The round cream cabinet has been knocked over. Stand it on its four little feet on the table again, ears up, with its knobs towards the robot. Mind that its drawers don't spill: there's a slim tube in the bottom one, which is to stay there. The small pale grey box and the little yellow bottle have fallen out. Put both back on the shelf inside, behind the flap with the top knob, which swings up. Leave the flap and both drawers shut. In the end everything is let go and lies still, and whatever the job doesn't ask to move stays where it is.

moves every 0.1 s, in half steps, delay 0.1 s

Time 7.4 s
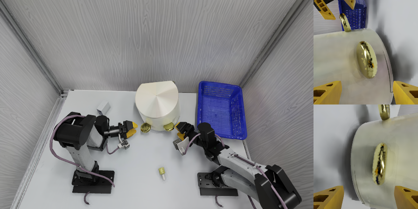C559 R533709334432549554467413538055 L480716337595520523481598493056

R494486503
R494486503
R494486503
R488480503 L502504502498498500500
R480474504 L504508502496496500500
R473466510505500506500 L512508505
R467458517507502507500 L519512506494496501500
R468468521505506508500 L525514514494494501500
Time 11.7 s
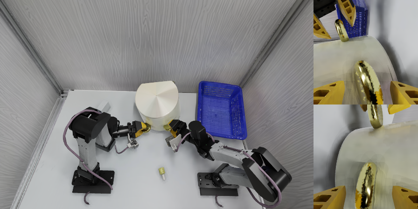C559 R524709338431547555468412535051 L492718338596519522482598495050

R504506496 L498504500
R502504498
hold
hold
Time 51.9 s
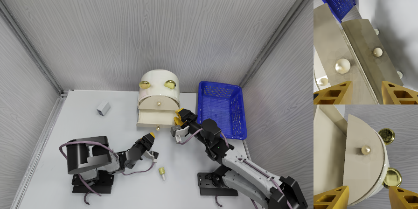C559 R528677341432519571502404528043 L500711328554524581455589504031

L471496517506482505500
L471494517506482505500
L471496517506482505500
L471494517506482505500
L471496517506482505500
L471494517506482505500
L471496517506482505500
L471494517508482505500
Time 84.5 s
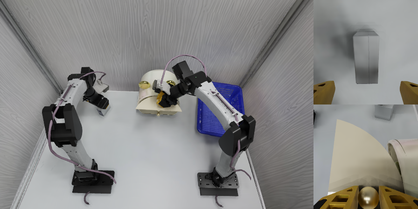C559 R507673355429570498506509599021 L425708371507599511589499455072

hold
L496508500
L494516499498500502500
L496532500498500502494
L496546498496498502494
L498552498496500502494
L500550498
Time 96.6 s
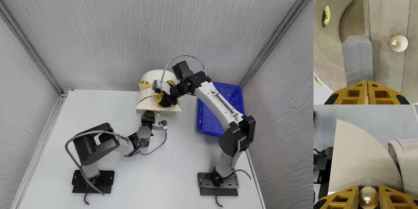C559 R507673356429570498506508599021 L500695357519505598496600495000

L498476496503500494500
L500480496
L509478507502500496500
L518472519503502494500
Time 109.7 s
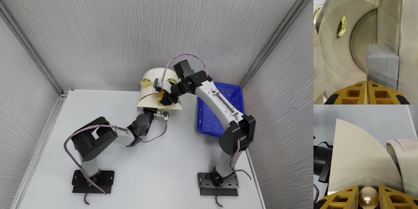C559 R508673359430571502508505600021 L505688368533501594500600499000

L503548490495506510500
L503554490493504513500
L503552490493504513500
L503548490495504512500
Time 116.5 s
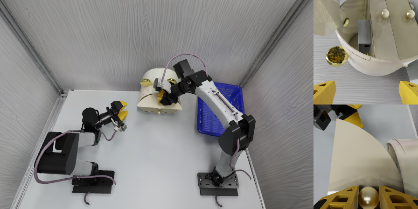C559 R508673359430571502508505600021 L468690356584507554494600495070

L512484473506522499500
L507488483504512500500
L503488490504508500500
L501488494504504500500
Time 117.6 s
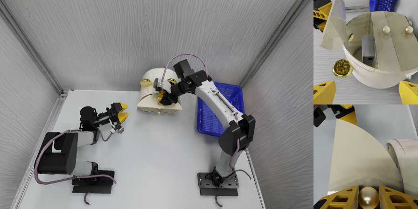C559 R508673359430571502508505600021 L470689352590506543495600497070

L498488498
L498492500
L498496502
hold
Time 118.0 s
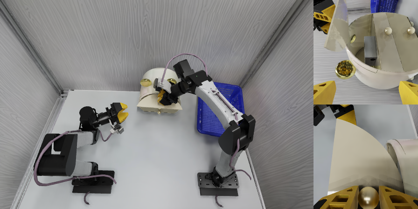C559 R508673359430571502508505600021 L470688351590505543495600498070

hold
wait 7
R500506498506500499500
R500510496512500497500
R501518494524500496500
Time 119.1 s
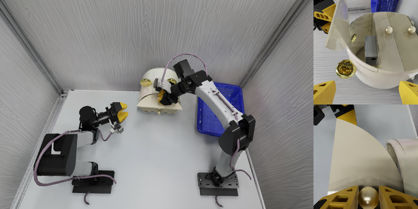C559 R508673359430571502508505600021 L470688351590505543495600499070

R502522496536500495500
R502528498547502492500
R504530498555502491500
R506532499559504489500
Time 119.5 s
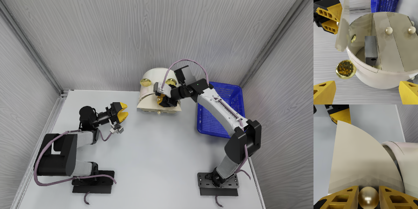C559 R507675359429568516508485599021 L470688352590505543495600499070

R508530499561504487500
R510530501561504487500
R512530503561504487500
R512528505561504489500
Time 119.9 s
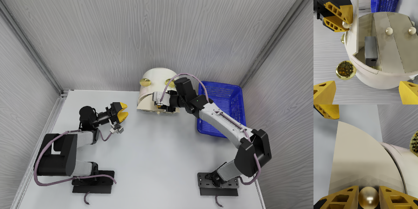C559 R507679359430560538508453588021 L470688352590505543495600499070

R514526505561504489500
R515526507559506489500
R517524507559506489500
R515528509557506487500
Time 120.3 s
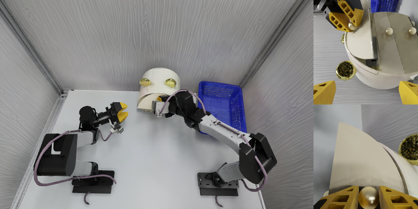C559 R506682361431544557506425566021 L470688352590505543495600499070

R517532511555508487500
R517530515555508489500
R517528513553508489500
R517526513549508490500
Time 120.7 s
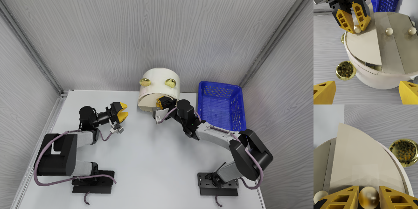C559 R507684364431523569504407536021 L470688352590505543495600499070

R519524514545510490500
R519522514540508493500
R521522512536506493500
R519520508528504494500
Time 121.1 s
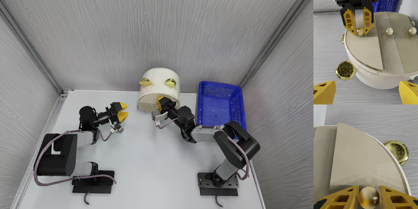C559 R507685366433504574503400507021 L470688352590505543495600499070

R516518505520502494500
R514518503512502495500
R514516501508502495500
R514516499
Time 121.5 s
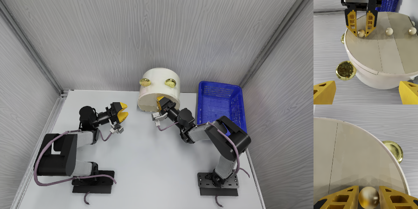C559 R507685367433495574502400494021 L470688352590505543495600499070

R514516499
R514516499500504496531
R516516501500504496531
R516504503502504498516
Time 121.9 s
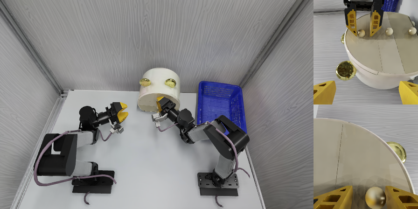C559 R507688367432497573500400495043 L470688352590505543495600499070

R516486503506504501500
R516486503504504502500
R514486503504504504500
R522482494506504503500
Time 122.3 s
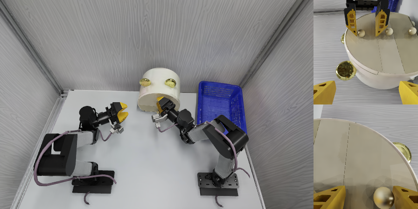C559 R507689367432498573499400495051 L470688352590505543495600499070

R529476485506504505500
R556472469506504505510
R580466455505506506510
R606444455505508508527
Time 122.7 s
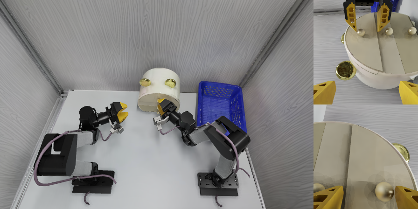C559 R510691362430500572497400497058 L470688352590505543495600499070

R621408461509508513523
R606398473514508517521
R580412477513504515511
R545440486511502513505
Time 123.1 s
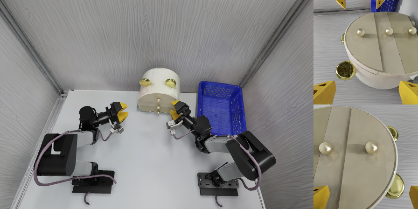C559 R526685356432501573497400499091 L470688352590505543495600499070

R530452493511504511500
R518454502511506511500
R519450508513508511500
R521450510513510511500
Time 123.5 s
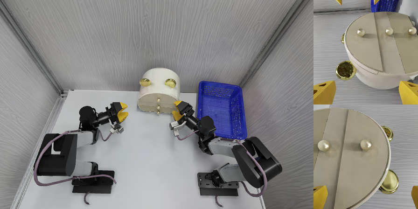C559 R528684354430501572498400499093 L470688352590505543495600499070

R521450510513510511500
R521450510513510511500
R521450510513510511500
R521450510513510511500
R521450510513510511500
R521450510513510511500
R517454509513510509500
R513466507509508507500
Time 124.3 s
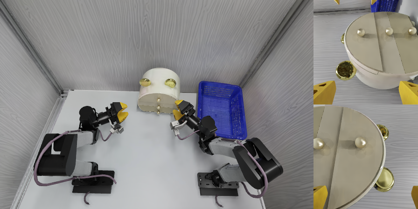C559 R529681355431497572500400496093 L470688352590505543495600499070

R509480507504506504500
R509484507504506504500
R507484507504506504500
R507486507504506504500
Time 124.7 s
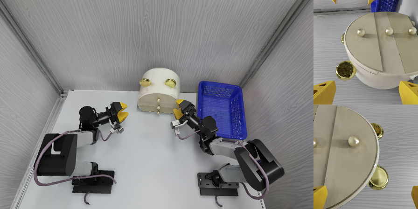C559 R529679355431495573501400494093 L470688352590505543495600499070

R507488507502504504500
R507490507
R506492505
R505492506
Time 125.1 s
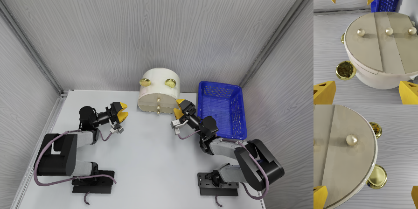C559 R529679355432494573501400494093 L470688352590505543495600499070

R504492504
R504492504
R504492504
R504492504
R505492506
R502492504
R502492504
R502492504
R502492504
R502492504
R500492504
R500492502
R500492502
R500492502
R500494502
R500494502
R500496502
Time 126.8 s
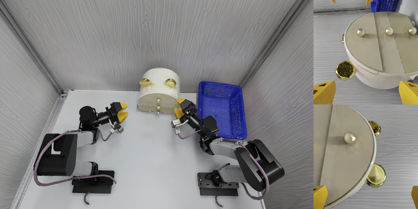C559 R530678355432494574502400493093 L470688352590505543495600499070

R498496502
R498496502
R498496502
R498496502
R498496502
R498496502
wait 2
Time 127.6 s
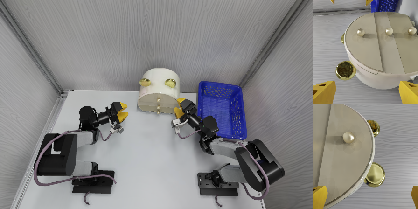C559 R530678355433493574502400493093 L470688352590505543495600499070

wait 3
R492506503500502498494
R489510507500502498494
R479514518500502500488
R470522523502502500488
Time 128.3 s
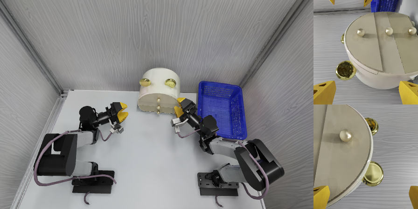C559 R530677357434492575503400492085 L470688352590505543495600499070

R464532521500500498488
R466544519498500496488
R466546519498500496488
R466548519497500494488
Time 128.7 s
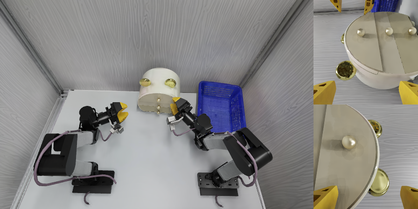C559 R525680361434490575504401490066 L470688352590505543495600499070

R468548519497500494488
R469544517499500494488
R479536510499500494488
R483530508499500494488
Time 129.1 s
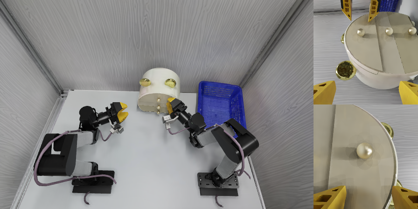C559 R520685364434491575504400491048 L470688352590505543495600499070

R485524509502500496488
R489524513499498494488
R493524515497498494488
R497520514499496494488
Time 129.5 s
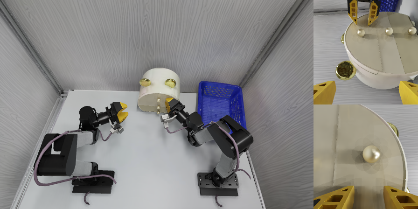C559 R518687366435490575504401491029 L470688352590505543495600499070

R497520514497496494488
R501518516497498494488
R503514516499500494490
R505512514500502496493
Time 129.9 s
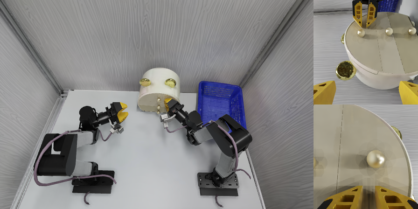C559 R517688367432491573504400492010 L470688352590505543495600499070

R507512513502504496495
R511516509500504496500
R514520503498504496500
R514520503498504496500
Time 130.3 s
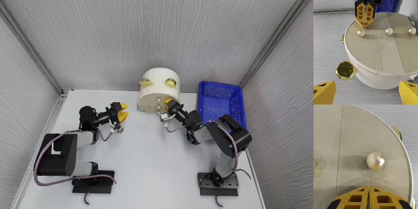C559 R517688367432491573504400491000 L470688352590505543495600499070

R514520503496504496500
R514520503496504496500
R514520503496504496500
R514522503496504496500
R514520503496504496500
R514520503496504496500
R514520503496504496500
R514520503496504496500
R514520503496504496500
R514520503496504496500
R512520503496504496500
R510520501496504496500
R510518501
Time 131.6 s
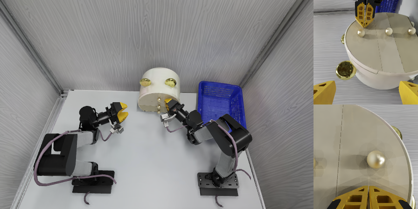C559 R517688367432491573504400491000 L470688352590505543495600499070

R508518501
R508518501
R508518501
R508518501
R508518501
R508516499
R504514500
R502510500
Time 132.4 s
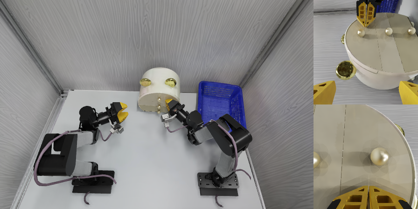C559 R519689368433493574503400493000 L470688352590505543495600499070

R500506500
R500506500
R500506500
R498506500
R501506488
R504506476498502496500
R507494461498500496508
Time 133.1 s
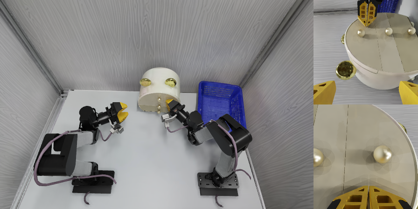C559 R520691367434494575502400494000 L470688352590505543495600499070

R502468450502498498508
R505438445510494503529
R509430445510492503525
R513438443508488501540
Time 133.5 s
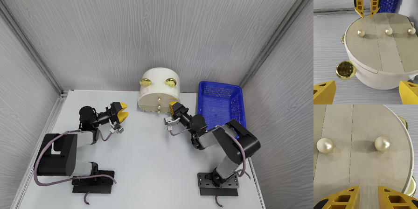C559 R524690362437498578500400498024 L470688352590505543495600499070

R517438444508488503529
R517438446508488503538
R516446448508488503526
R506452455508486503522
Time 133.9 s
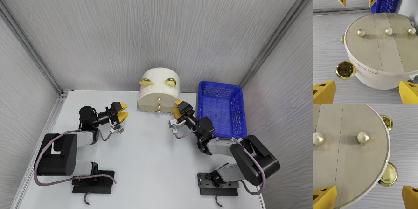C559 R530683356438498578500400497077 L470688352590505543495600499070

R499462462506486503510
R491476471504486502505
R486482475504486502500
R482480483506486501500
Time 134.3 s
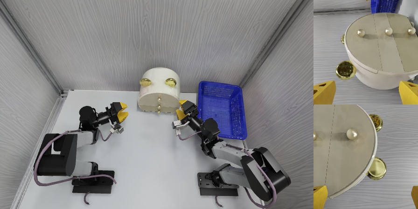C559 R533678353438497578500400496093 L470688352590505543495600499070

R479474488508488503500
R479474488508488503500
R479474488508488503500
R479478488506488501500
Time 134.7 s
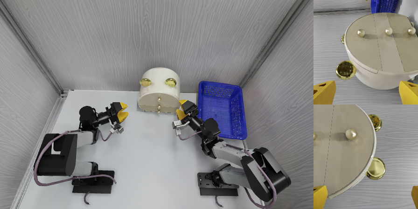C559 R533678353437496578501400496093 L470688352590505543495600499070

R479478488506488501500
R479476488506488501500
R479476488506488501500
R479474488508488503500
R479472488508488503500
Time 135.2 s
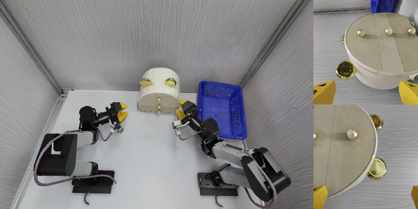C559 R533679353437497578500400496093 L470688352590505543495600499070

R479474488508488503500
R479476488506488503500
R479476488506488503500
R479476488506488501500
R479476488506488503500
R479476488506488503500
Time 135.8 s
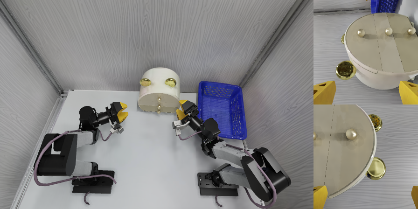C559 R533678353437496578500400496093 L470688352590505543495600499070

R479474488508488503500
R479474488508488503500
R479476488506488503500
R479478488506488501500
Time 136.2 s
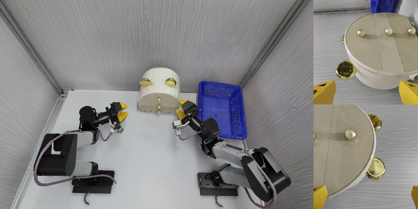C559 R533678353437496578501400495093 L470688352590505543495600499070

R479478488506488501500
R479478488506488501500
R479476488506488501500
R479478488506488501500
R481474490508490503500
R481474490508490503500
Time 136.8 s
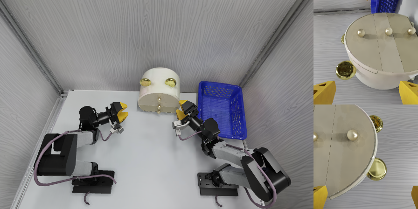C559 R532679353437497577500400496093 L470688352590505543495600499070

R483474489508490503500
R483476491506490503500
R483476489506490503500
R481476490506490503500
R483476489506490503500
R483476491506490503500
R483476491506490503500
R483476491506490503500
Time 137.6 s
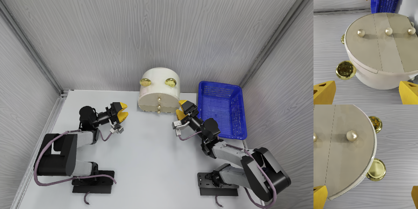C559 R532678353436497577500400496093 L470688352590505543495600499070

R483476491506492503500
R483476491506492503500
R483476491506492503500
R485476491506492503500
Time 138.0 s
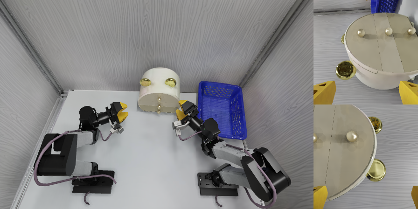C559 R532678353436497577500400496093 L470688352590505543495600499070

R485476493506492503500
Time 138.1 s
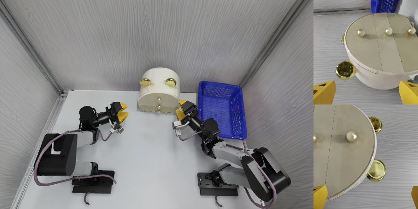C559 R532678353436497577500400496093 L470688352590505543495600499070

done
